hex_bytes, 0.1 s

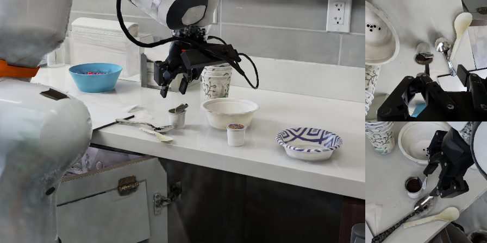R -24 378 1386, -23 91 36, -83 1 -55, 54. Camera 491, 0 31 95, 100 0 0

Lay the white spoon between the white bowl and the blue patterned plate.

86A8668327F682E80065B
